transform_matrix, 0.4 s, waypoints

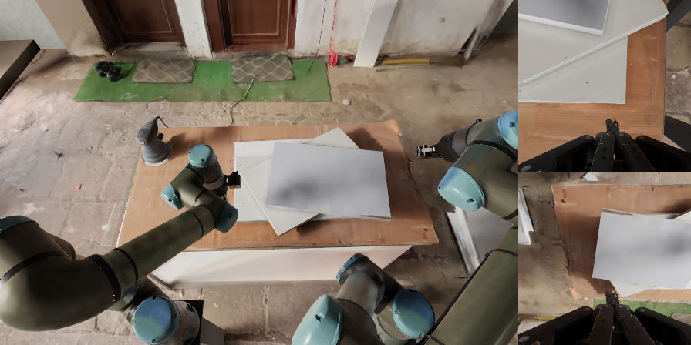R 373 -416 441, 49 -3 -87, 2 100 -2, 0. L 400 192 130, 0 -10 -100, -100 -2 0, 0. Camera -90 46 1075, 55 1 -83, -2 -100 -3
right matrix: -0.872 0.023 0.490 0.373 0.012 1.000 -0.026 -0.416 -0.490 -0.017 -0.872 0.441; gripper: 0.000
left matrix: 0.024 -1.000 0.004 0.400 -0.995 -0.024 -0.099 0.192 0.099 -0.001 -0.995 0.130; gripper: 0.000

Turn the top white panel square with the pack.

left matrix: -0.395 -0.917 -0.045 0.506 -0.906 0.397 -0.147 0.109 0.153 -0.017 -0.988 0.166
